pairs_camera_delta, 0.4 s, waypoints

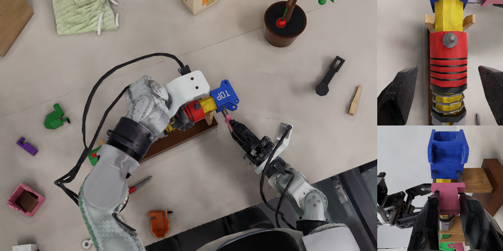R 92 4 891, -68 -70 21, 0 29 96, 18. L -10 -28 871, 35 13 93, 44 85 -29, 60. Camera 940, 0 -30 -96

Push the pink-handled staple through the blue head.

R: position x=+0 y=+0 z=+0 rotation rx=-0.1 ry=+0.1 rz=+0.1 grip=-6 | L: position x=+16 y=+1 z=+30 rotation rx=+1.5 ry=+1.4 rz=-0.3 grip=-1
